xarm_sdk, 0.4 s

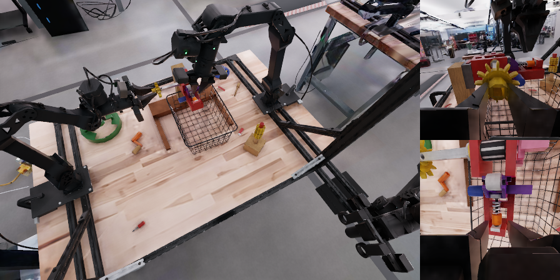R 23 -89 246, 3 27 -96, -3 -96 -27, 20. L 113 51 222, -4 -100 0, -99 4 -11, 20. Camera -445 102 774, 44 -23 -87, -46 -89 1
right.set_servo_cartesian([22.7, -89.3, 246.3, -164.5, -1.4, -2.1])
right.set_gripper_position(212)
left.set_servo_cartesian([113.1, 50.7, 222.1, -90.3, -83.8, 177.9])
left.set_gripper_position(212)

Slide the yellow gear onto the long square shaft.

right.set_servo_cartesian([22.6, -89.4, 246.1, -164.5, -1.4, -2.1])
right.set_gripper_position(207)
left.set_servo_cartesian([112.6, 29.3, 222.8, -90.8, -83.7, 178.4])
left.set_gripper_position(0)
